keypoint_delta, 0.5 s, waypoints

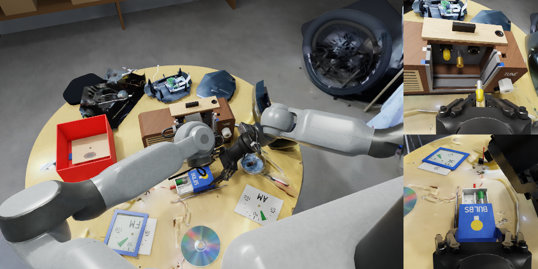R 18 865 497, -67 71 -22, -32 0 95, 68. L 24 777 587, 12 76 63, 96 -25 12, 14. Camera 891, 0 79 62, 100 0 0

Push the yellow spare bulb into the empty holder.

R500500500498500506502500493 L514498507471512493486506488
